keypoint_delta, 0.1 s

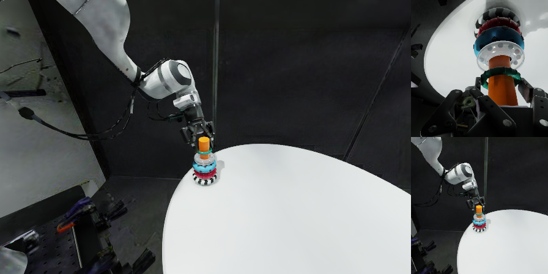R -10 322 503, 29 82 -49, 84 3 55, 64. Camera 473, -1 48 88, 100 1 0

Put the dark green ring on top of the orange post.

R498512497519503511496498497
